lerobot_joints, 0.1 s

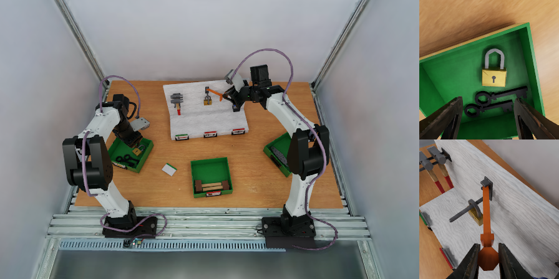R joints 17 113 98 -27 -32 -26, 490 -67 217, 45 69 -57, 83 -55 0, 18. L joints 5 100 75 -61 0 43, 328 331 93, 6 1 -100, -62 -79 -4, 50. Camera -156 5 951, 50 0 -86, 0 -100 1
{"right_j1.pos": 16.7, "right_j2.pos": 112.5, "right_j3.pos": 97.6, "right_j4.pos": -27.0, "right_j5.pos": -31.8, "right_j6.pos": -25.9, "right_grip.pos": 20, "left_j1.pos": 4.9, "left_j2.pos": 100.3, "left_j3.pos": 74.5, "left_j4.pos": -60.8, "left_j5.pos": 0.1, "left_j6.pos": 42.7, "left_grip.pos": 54}

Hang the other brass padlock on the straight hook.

{"right_j1.pos": 16.7, "right_j2.pos": 112.5, "right_j3.pos": 97.6, "right_j4.pos": -27.0, "right_j5.pos": -31.8, "right_j6.pos": -25.9, "right_grip.pos": 20, "left_j1.pos": 4.9, "left_j2.pos": 101.3, "left_j3.pos": 74.8, "left_j4.pos": -62.8, "left_j5.pos": -0.1, "left_j6.pos": 43.6, "left_grip.pos": 54}
